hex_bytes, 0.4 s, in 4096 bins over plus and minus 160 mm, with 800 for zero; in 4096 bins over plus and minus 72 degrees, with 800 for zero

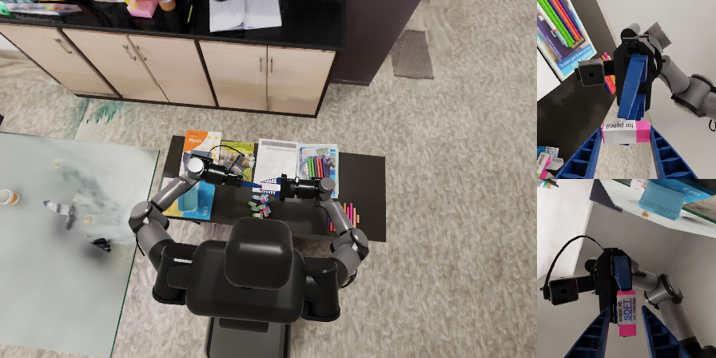R -14 1053 294, -100 -1 9, -8 38 -92, 31. L -37 1050 295, 96 24 -15, 17 -91 -39, 43. Camera 1266, 1 95 30, 100 -1 0

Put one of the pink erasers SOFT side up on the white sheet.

7F67FF7FE7F67F87FAEAD8058027FD800800800ACB
